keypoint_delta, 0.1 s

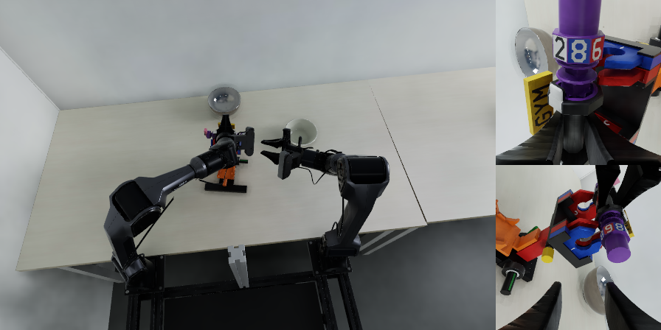R 49 827 511, -88 24 42, 5 -82 57, 33. L -87 798 541, -9 70 71, -6 71 -70, 16. Camera 998, -1 88 47, 100 1 0

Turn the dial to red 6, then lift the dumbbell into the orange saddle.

R500500500500504497500497502 L500504500501489511499511489
